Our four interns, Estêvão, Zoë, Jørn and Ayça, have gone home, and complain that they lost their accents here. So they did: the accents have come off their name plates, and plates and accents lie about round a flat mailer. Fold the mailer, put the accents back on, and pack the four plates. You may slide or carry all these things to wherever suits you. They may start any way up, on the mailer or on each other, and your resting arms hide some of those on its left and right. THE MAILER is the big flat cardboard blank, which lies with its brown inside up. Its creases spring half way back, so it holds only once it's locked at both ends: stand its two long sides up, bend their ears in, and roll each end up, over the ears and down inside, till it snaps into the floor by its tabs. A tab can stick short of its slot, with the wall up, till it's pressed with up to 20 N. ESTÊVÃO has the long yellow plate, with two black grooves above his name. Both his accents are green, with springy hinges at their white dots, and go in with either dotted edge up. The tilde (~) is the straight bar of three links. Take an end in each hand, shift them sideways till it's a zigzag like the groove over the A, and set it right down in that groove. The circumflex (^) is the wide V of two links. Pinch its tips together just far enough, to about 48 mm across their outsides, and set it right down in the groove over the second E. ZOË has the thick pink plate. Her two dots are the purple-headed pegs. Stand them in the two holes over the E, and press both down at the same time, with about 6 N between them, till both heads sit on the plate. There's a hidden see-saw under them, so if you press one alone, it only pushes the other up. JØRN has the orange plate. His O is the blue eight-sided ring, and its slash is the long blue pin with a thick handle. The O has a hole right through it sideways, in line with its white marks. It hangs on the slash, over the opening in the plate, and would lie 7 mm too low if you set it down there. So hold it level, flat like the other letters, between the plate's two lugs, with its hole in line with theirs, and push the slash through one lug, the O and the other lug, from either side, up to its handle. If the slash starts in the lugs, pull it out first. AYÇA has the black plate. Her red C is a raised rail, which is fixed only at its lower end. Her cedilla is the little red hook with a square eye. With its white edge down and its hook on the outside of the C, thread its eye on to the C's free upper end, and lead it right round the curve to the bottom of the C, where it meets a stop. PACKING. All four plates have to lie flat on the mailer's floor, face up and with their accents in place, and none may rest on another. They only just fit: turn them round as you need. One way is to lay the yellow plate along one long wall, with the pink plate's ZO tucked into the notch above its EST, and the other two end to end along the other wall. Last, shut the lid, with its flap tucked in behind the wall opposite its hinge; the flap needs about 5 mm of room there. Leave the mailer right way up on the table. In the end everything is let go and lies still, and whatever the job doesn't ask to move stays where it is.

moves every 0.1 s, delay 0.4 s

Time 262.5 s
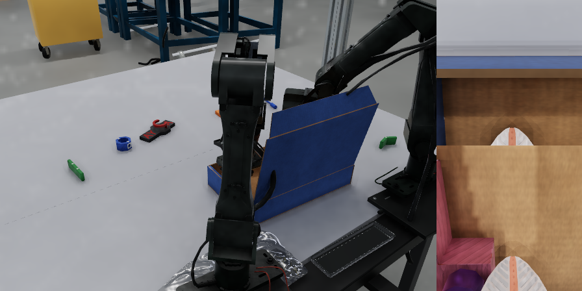C531 R560649473499600501448499585000 L506653457487597522585500552000

R491468502502500505500 L502461516507500499500
R492474501501500504500 L501458515507500499500
R494478501501500504500 L501458513507500499500
R499489500501500501500 L501459511506500499500
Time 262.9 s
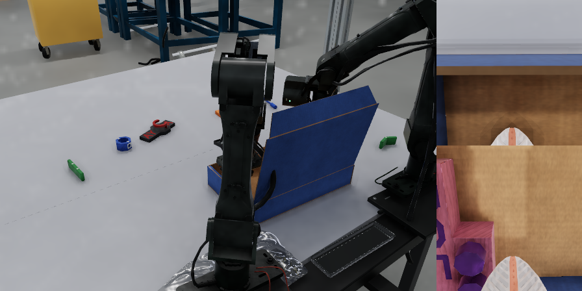C531 R560641473498600500448499585000 L506652457487597522585500552000

R502495499500500499500 L501461511506500499500
R501497499 L501467512506500499500
R500497499 L501471510505500499500
R500497499 L500473508504500499500
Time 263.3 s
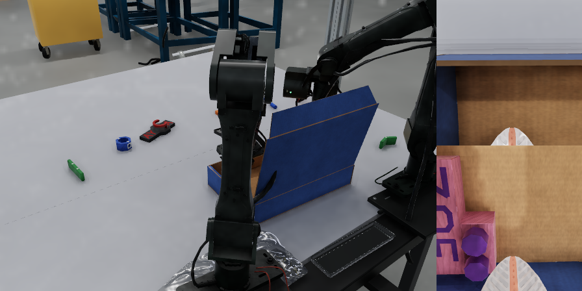C531 R560637473498600500448499585000 L506644457487597522585499552000

R500497499 L500475509505500499500
R500497499 L500476509505500499500
R500497499 L500477507505499499500
R500497499 L500482506504499499500
